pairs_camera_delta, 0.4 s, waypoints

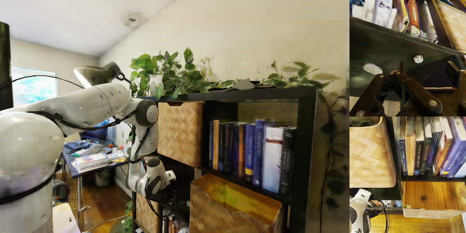R -46 529 902, 19 84 50, -91 -4 41, 69. Camera 653, 2 -100 -7

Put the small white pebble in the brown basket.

position x=+1 y=+5 z=+4 rotation rx=+0.4 ry=-0.4 rz=-0.1 grip=+1
